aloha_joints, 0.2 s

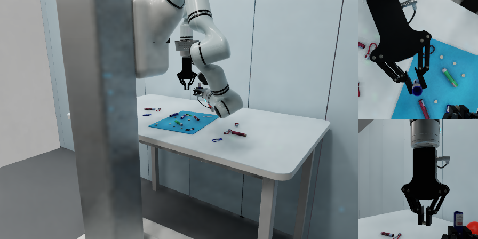R joints -14 111 -114 -48 -28 -74 25, 258 -105 174, 66 75 0, 75 -66 0, 12. L joints -86 -107 130 72 108 89 -109, 269 -28 175, 0 0 -100, -48 88 0, 8. Camera -765 -737 390, 78 57 -28, 59 -81 -1
[-1.496, -1.870, 2.277, 1.263, 1.888, 1.558, -1.905, 0.13, -0.244, 1.934, -1.991, -0.845, -0.487, -1.298, 0.443, 0.19]

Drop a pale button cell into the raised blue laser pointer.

[-1.699, -1.914, 2.176, 0.990, 1.832, 1.598, -1.795, 0.00, -0.244, 1.934, -1.991, -0.845, -0.487, -1.298, 0.443, 0.00]
